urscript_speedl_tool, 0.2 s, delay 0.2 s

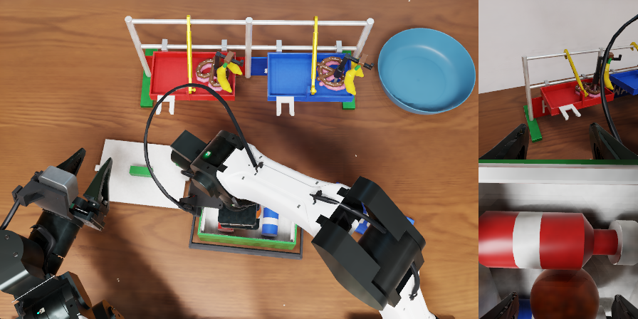R 11 860 208, 18 98 -2, 10 1 99, 59. L -223 662 231, 36 3 93, 93 0 -36, 41. Camera 901, -1 94 33, 100 1 0

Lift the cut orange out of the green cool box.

speedl(in_tool([-0.002, -0.002, 0.000, 0.00, -0.01, -0.02]), a=5) # right
rq_move(115) # right
speedl(in_tool([0.000, 0.000, 0.000, 0.00, 0.00, 0.00]), a=5) # left
rq_move(137) # left
